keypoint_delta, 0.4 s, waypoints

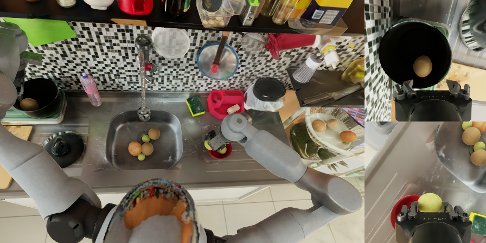R 231 902 392, -9 98 19, -63 -21 75, 49. L -630 817 564, -33 94 -8, 24 0 -97, 78. Camera 1113, 10 87 49, 99 -11 0

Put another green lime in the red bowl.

R538535502477492528532509470 L500500500501500496499500504
